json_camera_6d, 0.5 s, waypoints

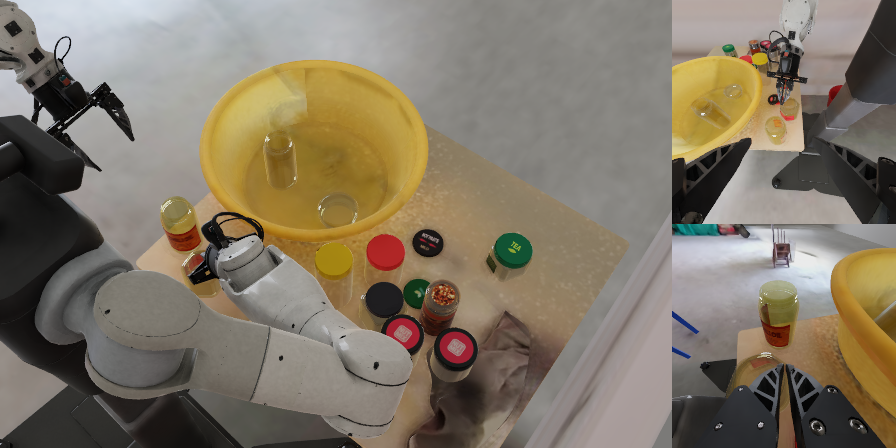R -242 59 1311, -44 -10 89, 78 -53 33, 6. L -411 -136 1222, 54 73 43, -59 69 -42, 81. Camera 1248, 0 -52 -85
{"right": {"position": [-0.242, 0.059, 1.311], "rotation": [-0.444, -0.839, -0.313, 0.779, -0.535, 0.329], "gripper": 0.006}, "left": {"position": [-0.411, -0.136, 1.222], "rotation": [0.598, 0.023, -0.801, -0.591, 0.688, -0.421], "gripper": 0.081}}

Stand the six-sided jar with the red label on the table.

{"right": {"position": [-0.242, 0.068, 1.318], "rotation": [-0.445, -0.840, -0.311, 0.778, -0.534, 0.330], "gripper": 0.000}, "left": {"position": [-0.411, -0.136, 1.222], "rotation": [0.598, 0.023, -0.801, -0.591, 0.688, -0.421], "gripper": 0.082}}
